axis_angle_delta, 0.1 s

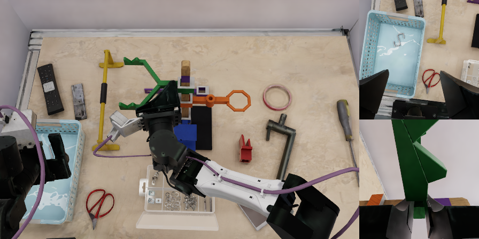R 383 37 280, 99 15 1, 0 -2 100, 16. L 214 322 258, 73 9 -67, 12 -99 -1, 88. Camera -7 1 983, 40 2 -92, 0 -100 -2

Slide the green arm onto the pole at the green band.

right position: 0.1 0.1 -0.5; rotation: -0.92 0.40 0.04 1.0; gripper: 0.0
left position: 0.0 0.0 0.0; rotation: -0.65 -0.47 -0.59 0.1; gripper: 8.9
